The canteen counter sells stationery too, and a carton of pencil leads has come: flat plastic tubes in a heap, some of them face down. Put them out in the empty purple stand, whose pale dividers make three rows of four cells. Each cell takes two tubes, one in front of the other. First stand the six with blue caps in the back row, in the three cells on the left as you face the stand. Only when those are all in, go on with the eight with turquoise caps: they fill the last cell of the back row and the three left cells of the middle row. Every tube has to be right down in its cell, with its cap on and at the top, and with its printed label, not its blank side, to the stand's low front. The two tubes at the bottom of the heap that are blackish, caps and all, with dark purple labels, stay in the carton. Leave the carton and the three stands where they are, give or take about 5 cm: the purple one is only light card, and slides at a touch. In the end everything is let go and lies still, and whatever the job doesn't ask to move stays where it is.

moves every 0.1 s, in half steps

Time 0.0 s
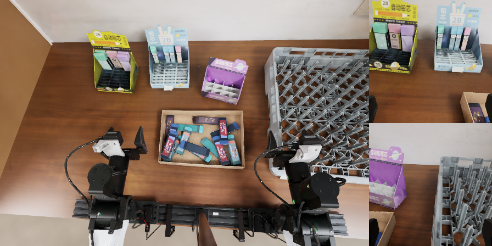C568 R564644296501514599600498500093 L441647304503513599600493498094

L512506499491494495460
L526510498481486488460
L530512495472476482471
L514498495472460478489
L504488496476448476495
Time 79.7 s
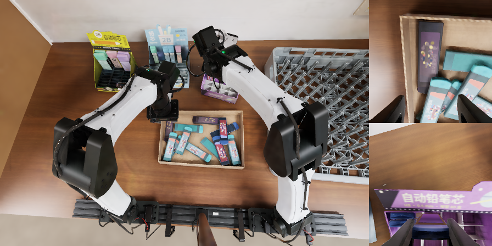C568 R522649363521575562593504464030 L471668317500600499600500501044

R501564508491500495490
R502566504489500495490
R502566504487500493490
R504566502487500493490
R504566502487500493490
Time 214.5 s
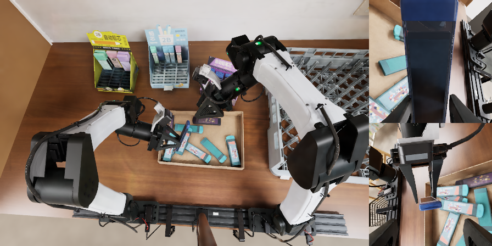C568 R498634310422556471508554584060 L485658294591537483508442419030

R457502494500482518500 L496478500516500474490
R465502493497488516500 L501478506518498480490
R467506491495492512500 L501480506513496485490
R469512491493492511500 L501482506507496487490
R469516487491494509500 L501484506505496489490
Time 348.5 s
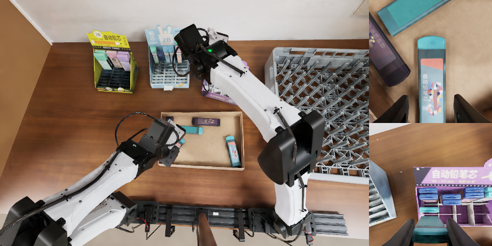C568 R512641355520577561593504464030 L475678294522592532580502440038

R499542516491496495490 L491530485
R497538514494496497490 L491524485
R495532516 L491520487
R497526514 L491520487
R499530514 L493518487
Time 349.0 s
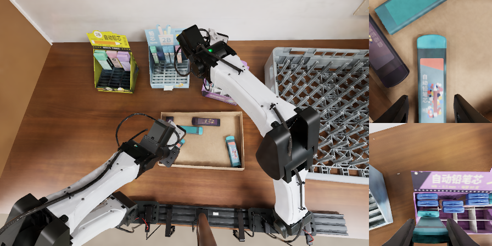C568 R513644358521577561593503464030 L475679294521592532580502440038

R497534514496496498490 L491518487
R495532509496496498490 L493514489
R496528502494496497490 L495508494
R498526500494498497490 L500504498
R498524500494498497490
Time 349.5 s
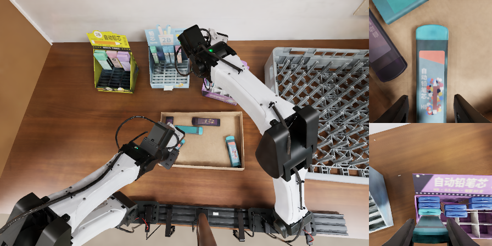C568 R513645359520577561593504465030 L474681293520593530581501441038

R498524500494498497490
R498524500494498497490
R498520500
R498510500
hold
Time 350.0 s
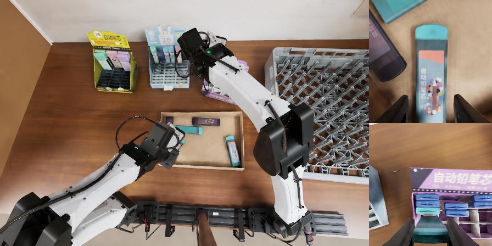C568 R513649359521578559594501465030 L474682293520593530581501441038

R498494500
R498494502
R498494502
R498494502
R498494502
R498494502
R498494502
R498496502
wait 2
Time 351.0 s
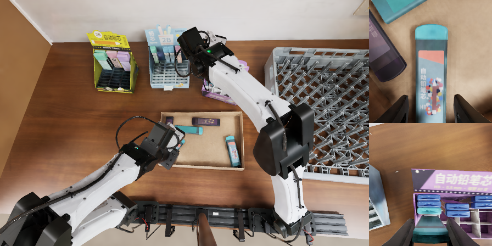C568 R513648360520578559594502466030 L474682293520593530581501441038

hold
hold
R500506500
R500512500498502500490
R500514500
R500514500
R500508500
R500504500
R500504500
hold
R500504500
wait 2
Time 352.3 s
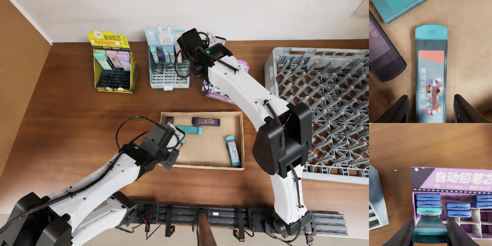C568 R513650360521578559594501465030 L474682293520593530581501441038

hold
hold
hold
R500502500500502502490
hold
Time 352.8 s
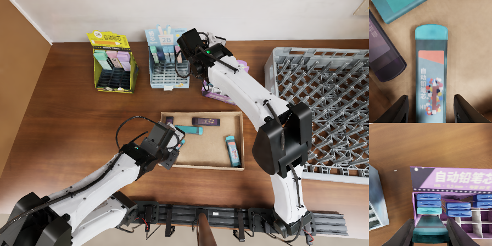C568 R513650360521578559594502465030 L474682293520593530581501441038

R500508500
R500514500498502500490
R502518498
R502522498496502496490
R502522496494500497490
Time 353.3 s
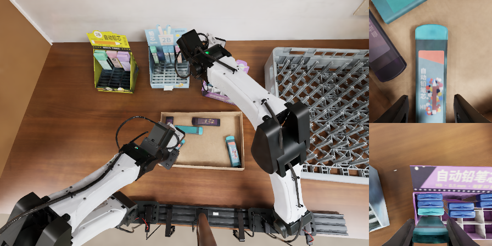C568 R513652360521579558593502464030 L474682293520593530581501441038

R502520498
R504510498
R504502498
R504500498
R502500496
R502500496
R502500496
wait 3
R502506498 L498506498498502498500
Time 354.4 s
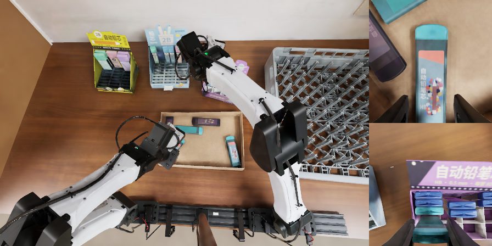C568 R513654360522580556593500464030 L474682293520593530581501441038

R502512498498500498490 L498510498496504498500
R502514498 L498512496494506499500
R500516502 L498514496492506501500
R500522504 L500514498492504499500
R501526506498500496490 L500516500494502501500
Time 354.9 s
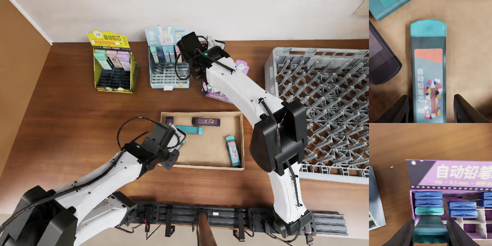C568 R513654360522580557593500464030 L474684292521594528579501439038

R500500500500500500490 L500500500500500500500
R500500500 L500500500
R500496500
R500494500
R500496500
R500498500
R500502502
R500506504500500500490
R500512504
R501516506
R501516506
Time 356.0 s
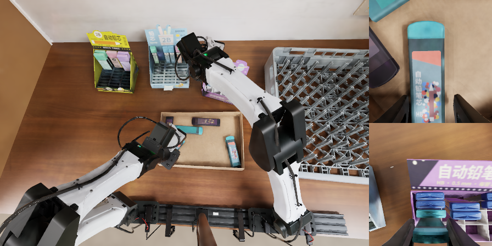C568 R512655360522580557593501464030 L474684292521594527579500439038

R502518504
R502518502
R502518502
R502516502
R502516502
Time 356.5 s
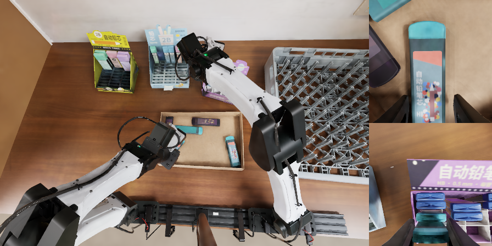C568 R512656361521580557593501464030 L474684292521594528580500439038

R502514502
R502510500
hold
hold
hold
hold
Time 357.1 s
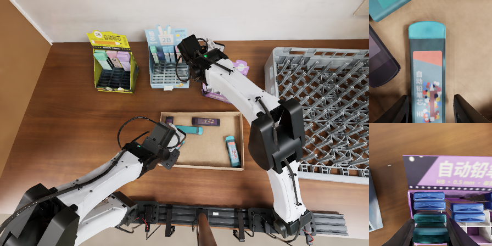C568 R513658361522580556593500463030 L474684292521594528580500439038

R500498500500500498515 L500494500
R500498500500500498515 L500490500
R500498500500500498510 L502482500
L504476504
R495480492 L507466507
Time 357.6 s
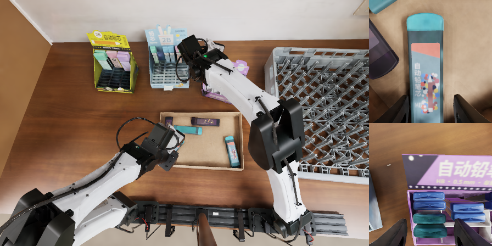C568 R513658360522580555593499463043 L473683290519595525579500439038

R491462485502498500500 L511458513
R486446477506500503500 L514448521506502495500
R481432470511502505500 L516440525507502493500
R472422456511502505517 L516446523507502493500
R471412450513502507517 L516454521507502493500
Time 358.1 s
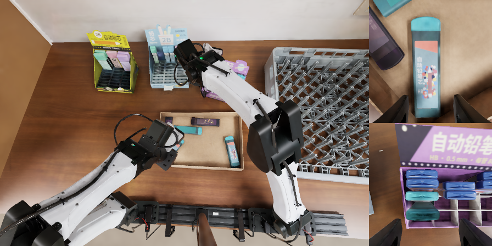C568 R512658354525582551593493464056 L473677290519595525580500439038

R476410454515502509508 L516462519506502495500
R484418459513504511500 L514466519506502495500
R491434469511504509500 L514468519506502495500
R493446472509504507500 L514472519506500495506
R493450472509502505500 L514474521506498495506
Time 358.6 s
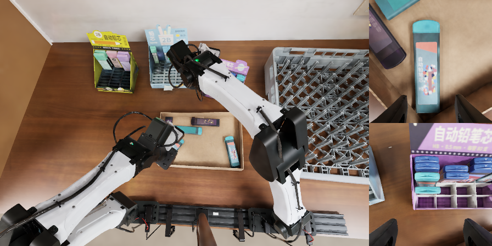C568 R509652349525581553593495464060 L473675290519595525580500439042

R491448471509502505500 L512474521506498495500
R491444473509502507500 L512476521504496496500
R492442475511502509500 L510478519504496498500
R492442475511502509500 L510478521504494498500
R494444474511502507500 L510480519504496498500
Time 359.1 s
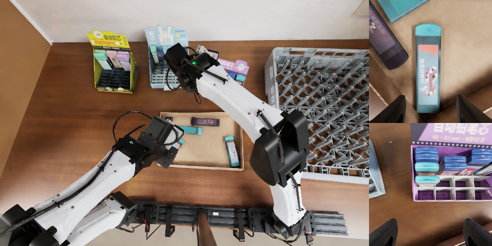C568 R507650346525581553593495464060 L473674291519595525581500441043

R494450480509502507500 L510482519
R499454484509502507500 L510484517
R499454488509502507500 L510484517
R499454488509500507500 L510484517
R499454488509500507500 L507488513
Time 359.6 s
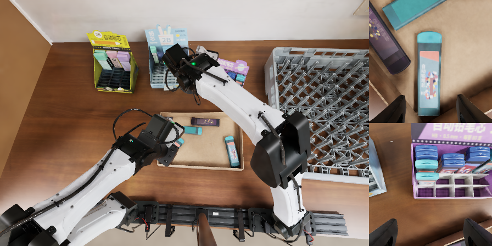C568 R507648345524581553593496464060 L474672293519594527581500442043

R499460490509500505500 L505494506
R497474494506500503500 L502498502
R500494498
R500506500
R500508500
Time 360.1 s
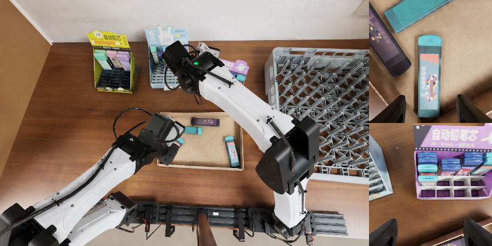C568 R507643343523580556593499463060 L474672293519594527581500442043

R500504502
R498504502
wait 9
L500508502500500500494
L502516504502502498494
L505528508
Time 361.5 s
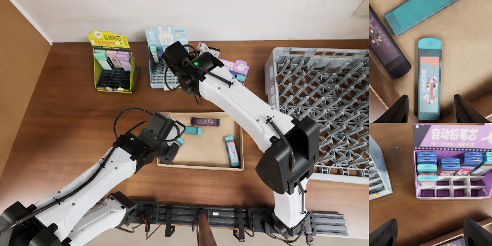C568 R507644343523580556593499463060 L475672295520594529581500442038

L504538504502504498500
L495548492
L491540487
L493534489498504502500
L493532491
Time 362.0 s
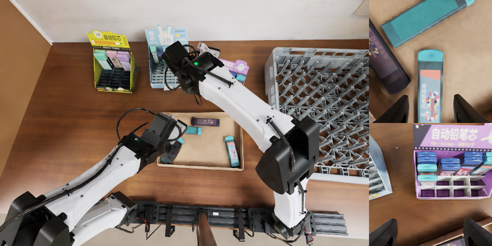C568 R507644343523580556593499463060 L477675297522593531581500442038

L493538489
L493538489498506502500
L493538489498506502500
L491534487498506502500
L491528485496504502500
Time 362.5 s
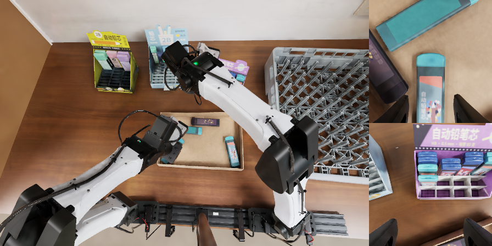C568 R507644344523580556593499463060 L477679297523592532581501441038

L491522485496504502500
L491518487
L491518487
L491518487
L493514489
